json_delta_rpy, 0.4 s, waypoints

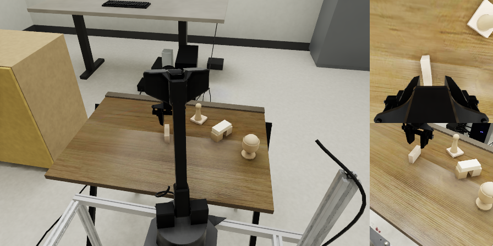R 334 100 68, 1 1 -100, 12 -99 -1, 35. Camera -283 -53 562, 77 13 -62, 17 -99 0

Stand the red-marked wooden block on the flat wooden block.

{"arm": {"position": {"x": -3.3, "y": 10.3, "z": -46.5}, "rotation": {"roll": -0.2, "pitch": 0.0, "yaw": 5.3}}}
